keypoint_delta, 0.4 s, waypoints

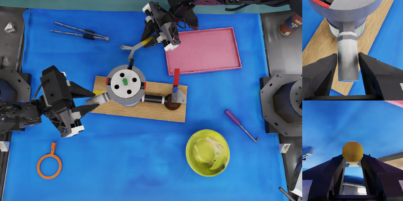R 3 616 330, -58 78 -24, 48 8 -88, 16. L -136 529 112, 68 68 28, 37 0 -93, 24. Camera 668, 3 98 21, 100 -3 0

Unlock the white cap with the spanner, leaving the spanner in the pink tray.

R504486488500494484492500520 L500500500491500522509500477
